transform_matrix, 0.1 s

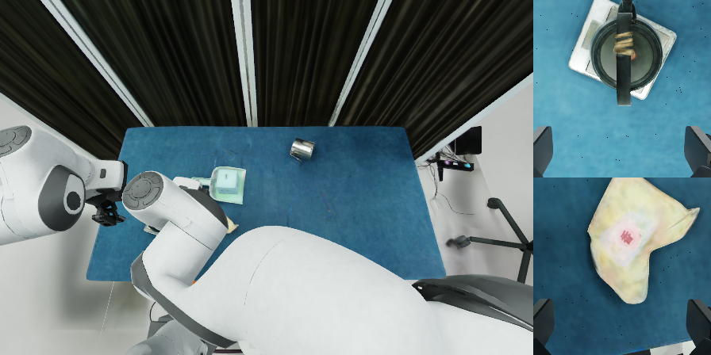R 315 204 158, 0 0 -100, -17 -99 0, 85. L 370 407 201, 0 0 -100, -98 -19 0, 85. Camera 195 1 845, 39 1 -92, 5 -100 1
right matrix: 0.986 -0.167 -0.002 0.315 -0.167 -0.986 0.005 0.204 -0.003 -0.004 -1.000 0.158; gripper: 0.085
left matrix: 0.187 -0.982 -0.001 0.370 -0.982 -0.187 0.003 0.407 -0.003 0.001 -1.000 0.201; gripper: 0.085

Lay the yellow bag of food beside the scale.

done
